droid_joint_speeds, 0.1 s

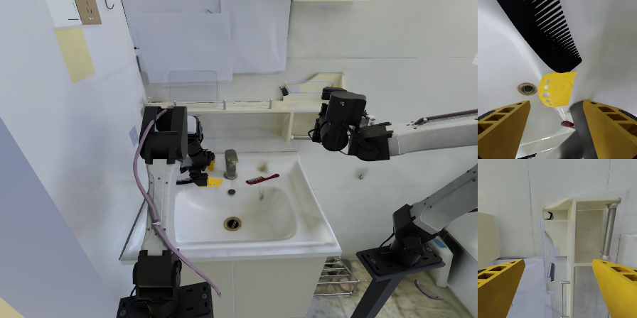R joints 54 67 45 23 79 90, 293 -184 336, 91 -42 0, 0 1 -100, 94. L joints -11 131 103 -53 16 -80, 453 172 31, 8 -29 -95, 92 -36 19, 74. Camera -280 197 577, 82 -17 -54, -20 -98 0

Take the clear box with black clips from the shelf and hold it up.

[0.00, 0.00, 0.00, 0.00, 0.00, 0.00, 0.00, 0.00, 0.00, -0.02, 0.01, 0.00, 0.00, 0.22]
